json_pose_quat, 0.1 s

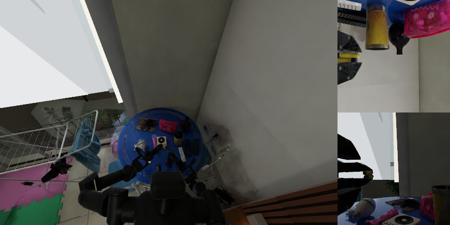R 399 -17 196, 74 67 0, 0 -1 -100, 52. L 463 53 198, 70 -71 -1, 0 -2 100, 19. Camera -54 -2 1260, 65 0 -76, 2 -100 2
{"right": {"position": [0.399, -0.017, 0.196], "rotation": [0.644, -0.648, 0.287, -0.288], "gripper": 0.052}, "left": {"position": [0.463, 0.053, 0.198], "rotation": [0.649, 0.660, 0.265, 0.270], "gripper": 0.019}}

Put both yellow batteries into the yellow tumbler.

{"right": {"position": [0.400, -0.017, 0.197], "rotation": [0.645, -0.647, 0.287, -0.288], "gripper": 0.051}, "left": {"position": [0.464, 0.051, 0.198], "rotation": [0.655, 0.653, 0.269, 0.269], "gripper": 0.000}}
